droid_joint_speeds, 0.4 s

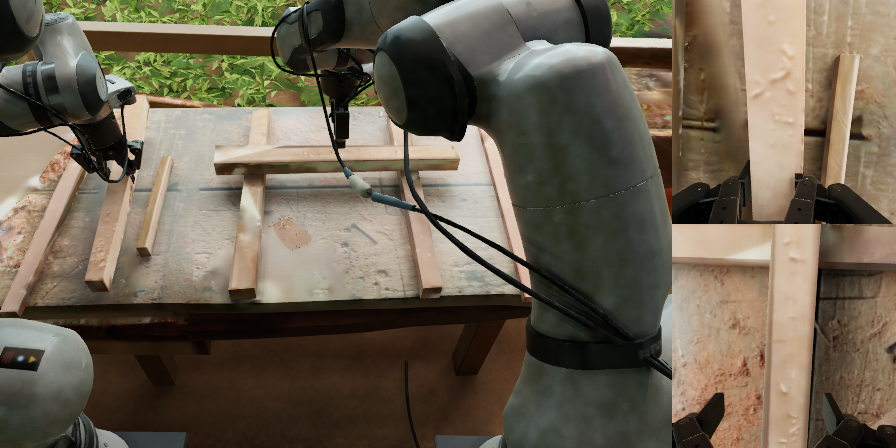R joints 31 42 -13 -85 11 127 99, 670 -47 113, 1 0 -100, -100 -9 -1, 88. L joints 0 28 10 -120 -10 148 10, 576 407 60, 2 -1 -100, 12 -99 2, 39. Camera -180 -37 797, 66 -1 -75, 1 -100 2

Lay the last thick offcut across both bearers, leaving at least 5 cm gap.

[-0.17, -0.20, 0.01, -0.27, -0.04, 0.07, -0.62, 0.42, -0.12, -0.20, -0.10, -0.10, 0.11, -0.08, 0.17, 1.00]
